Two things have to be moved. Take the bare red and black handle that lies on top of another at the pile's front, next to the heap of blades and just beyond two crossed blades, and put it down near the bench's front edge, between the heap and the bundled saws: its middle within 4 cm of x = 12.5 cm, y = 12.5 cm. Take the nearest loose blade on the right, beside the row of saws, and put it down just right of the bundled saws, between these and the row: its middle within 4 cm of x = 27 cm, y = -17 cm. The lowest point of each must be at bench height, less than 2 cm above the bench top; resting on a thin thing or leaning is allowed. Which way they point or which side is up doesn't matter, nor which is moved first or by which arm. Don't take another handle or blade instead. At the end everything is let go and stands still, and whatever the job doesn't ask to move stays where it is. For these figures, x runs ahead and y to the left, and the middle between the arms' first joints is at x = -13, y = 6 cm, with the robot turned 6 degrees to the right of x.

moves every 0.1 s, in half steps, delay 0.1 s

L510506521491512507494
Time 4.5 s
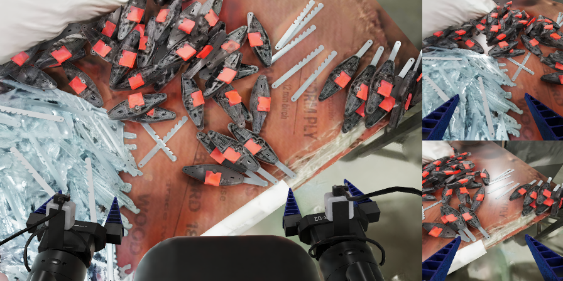C578 R553753280486556582599501516103e572693160 L445756276510557582599500488103e433694157

L521512540483524517494
L523502558486530521491
L523506556484530519494
L526508554484530519491
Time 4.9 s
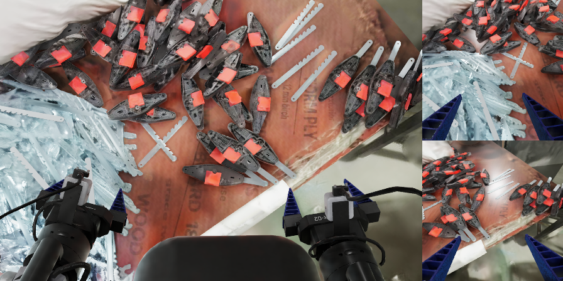C578 R553753280486556582599501516103e572693160 L448759283516568572595508471094e425705170

L526510554484530519493
L526510554482528519491
L524510554482528521494
L526510554482530519491
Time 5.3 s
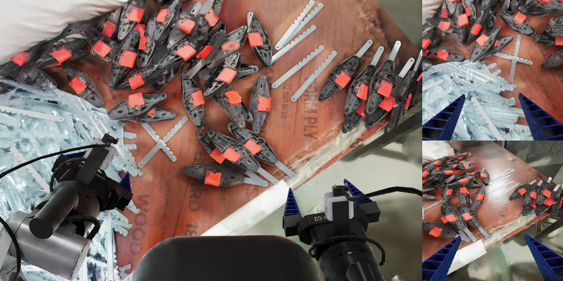C578 R553753280486556582599501516103e572693160 L453762293519579558585516450083e417714195

L524512552482530519493e487504631
L520512554482528521490
L522512552482528521493
L522512552482528521491
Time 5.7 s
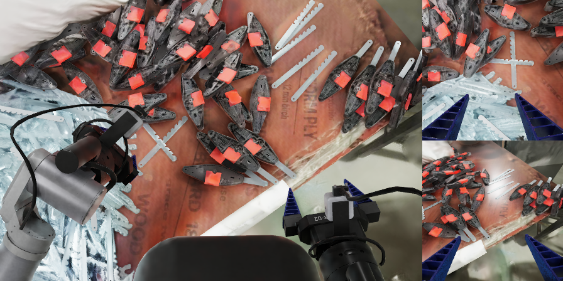C578 R553753280486556582599501516103e572693160 L458765304518589542570518431072e416715222

L522514552480528520494
L522512552480528518491
L522512550480528518493
L520512546482526519490
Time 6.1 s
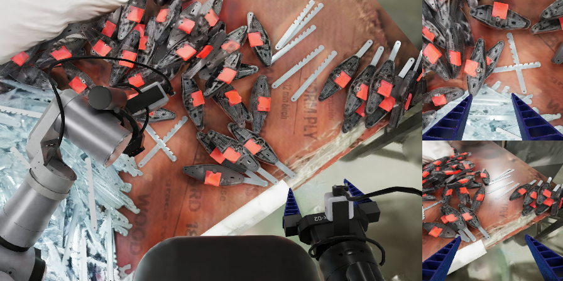C578 R553753280486556582599501516103e572693160 L463768314512596525550516415061e422710244

L517510538487520517493e536456577
L512508529489516513500e529458561
L503504518493510507500
L505504514494506505494
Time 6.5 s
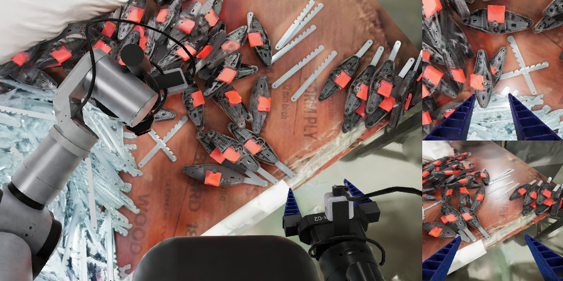C578 R553753280486556582599501516103e572693160 L466770321505599515536512408053e429703258

L507506515493508507494
L509502517496508506500
L505502512496508504500
L505504510496506504500
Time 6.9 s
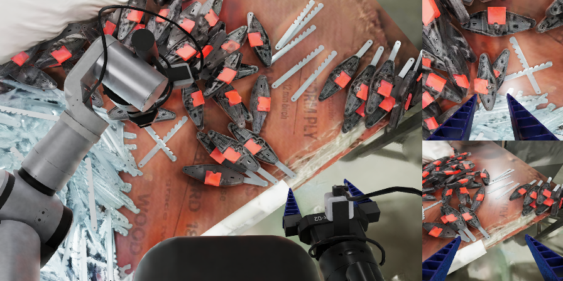C578 R553753280486556582599501516103e572693160 L467770324502599511530510405048e434699263

L505504510496506506500e514476523
L505502510496506506500e514474523
L499500514498506506500
L502502506
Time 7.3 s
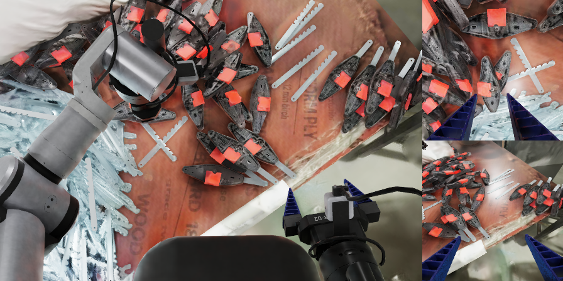C578 R553753280486556582599501516103e572693160 L468771326499600508526508404048e437695267

hold
hold
hold
L502522504502496500500
L501542510506492502500
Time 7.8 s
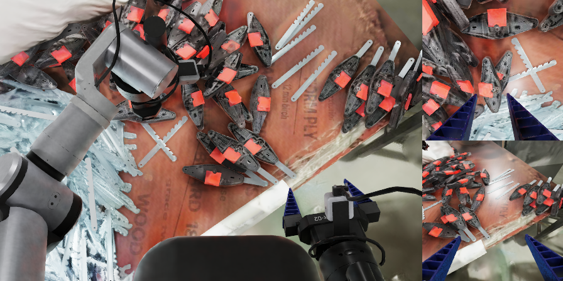C578 R553753280486556582599501516103e572693160 L469772327499600508525508404048e439695267

L498548506504494502500
L496544502
L496540500
L498536502
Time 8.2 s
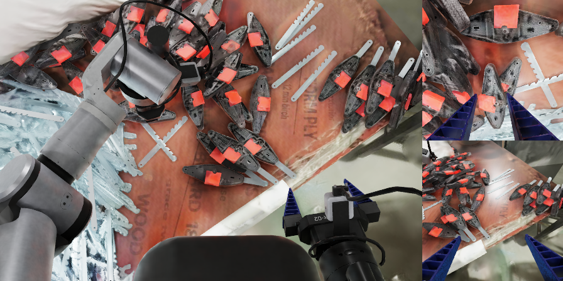C578 R553753280486556582599501516103e572693160 L469781328498599510528510405048e442696267

L498520502500500502460
L496506500500500502460
L500500500500500500466
L500500500500500500466
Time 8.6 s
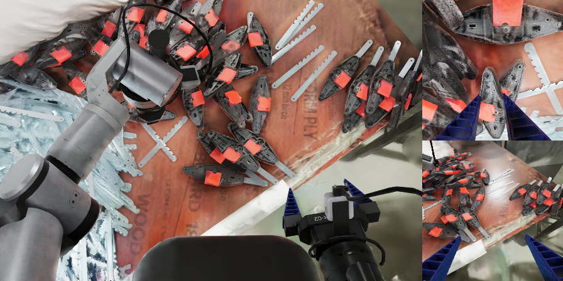C578 R553753280486556582599501516103e572693160 L468785328497599510528510405035e444696267

L500500500500500500466
L500484500
L500468500
L500446502
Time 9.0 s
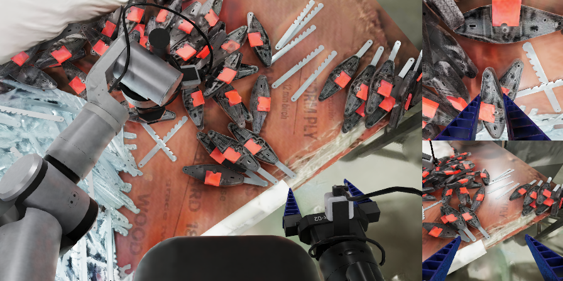C578 R553753280486556582599501516103e572693160 L468782328497599510528510404035e443695267

L500432502e463482509
L502456504e475486508
L500484506
hold
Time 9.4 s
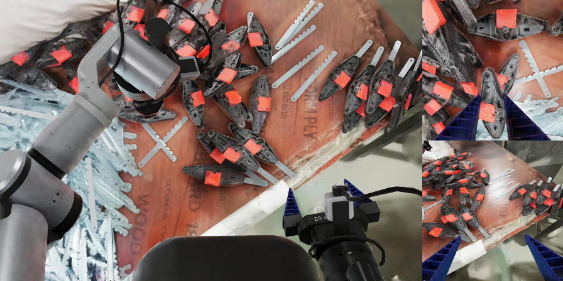C578 R553753280486556582599501516103e572693160 L468773329497599510528510405035e439693268

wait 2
L510500471500496500490
L519502443500494500490
L524504432500496500490
L522502434500494500490
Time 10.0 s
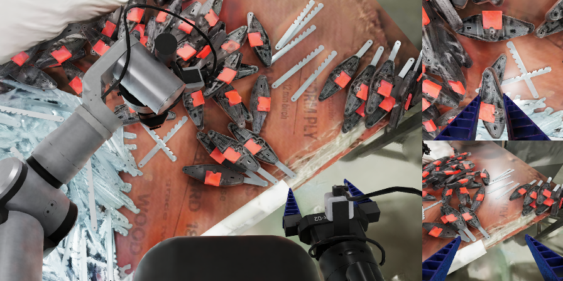C578 R553753280486556582599501516103e572693160 L471773321497599510531510406035e436697265

L524500432500494498490
L522500434500494498490
L524502432500494500490e479512482
L524502432500494500490e481506488
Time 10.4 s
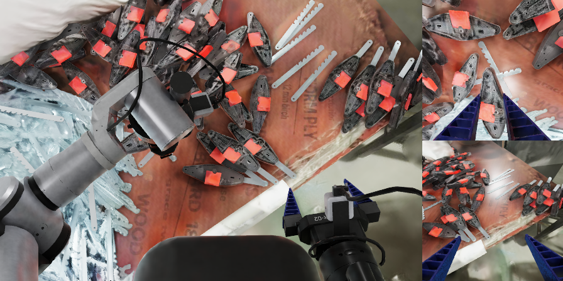C578 R553753280486556582599501516103e572693160 L476773307497599510537510408035e432703259

L520500433500498500490
L522500434500496500490
L522502432500494500490
L526502430500494500490e495506492
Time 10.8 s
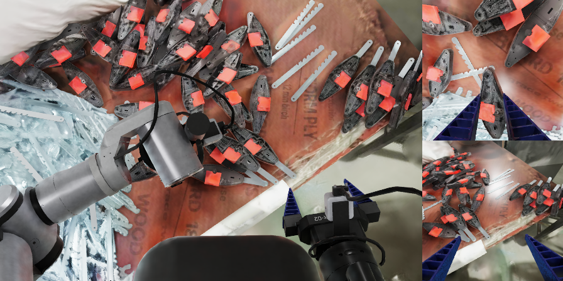C578 R553753280486556582599501516103e572693160 L480773293496599510541511409035e430705256

L524510432e494502496
L521514438500500500490
L521514444
L513538461
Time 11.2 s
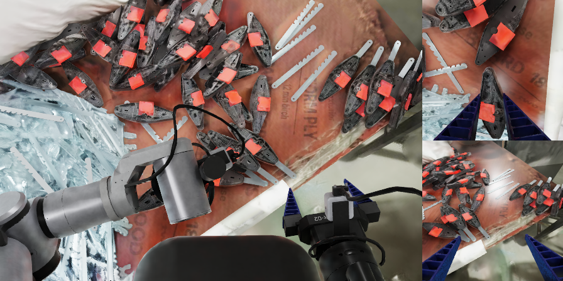C578 R553753280486556582599501516103e572693160 L485775280495599510544511411035e430707253

L506562478e498500498
L499554484e497494508
L494536498
L498532502
